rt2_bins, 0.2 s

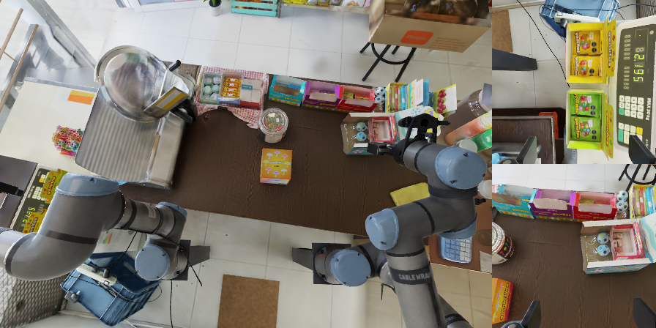R 366 -403 415, 48 0 -88, -2 -100 -1, 87. L 224 830 280, -9 -12 -99, 17 98 -14, 88. Camera 74 0 1195, 28 2 -96, 2 -100 -2

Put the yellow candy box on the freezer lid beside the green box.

0 128 128 128 128 128 128 1 128 128 128 128 128 128 0
